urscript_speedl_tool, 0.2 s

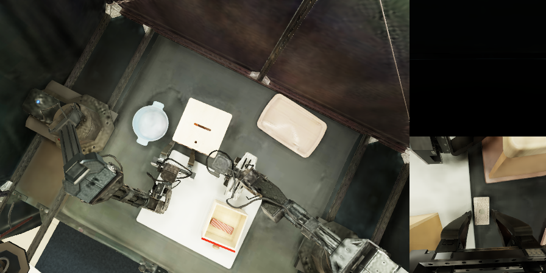R 89 954 -26, -30 94 16, 47 0 88, 48. L -70 950 67, 36 20 91, -93 0 37, 59. Camera 982, 0 100 10, 100 0 0

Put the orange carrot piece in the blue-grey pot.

speedl(in_tool([0.002, 0.002, 0.003, 0.00, 0.00, 0.00]), a=5) # right
rq_move(47) # right
speedl(in_tool([-0.016, -0.006, 0.083, 0.04, -0.01, 0.02]), a=5) # left
rq_move(0) # left
